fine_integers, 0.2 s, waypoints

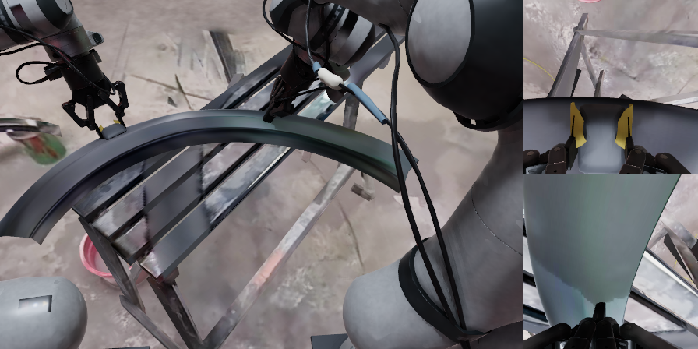R 521 -110 1005, -5 44 -90, -100 0 5, 0. L 513 260 980, -34 -27 -90, 57 -82 3, 52. Camera -132 -25 1602, 62 -7 -78, -7 -100 4
52057,-10986,100516,-19757,20046,5107,2,51328,26003,98047,27868,8633,-6232,5168

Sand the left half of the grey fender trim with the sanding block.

51240,-11503,98825,-20181,20018,5240,15,51029,26131,98154,27797,8748,-6203,1071
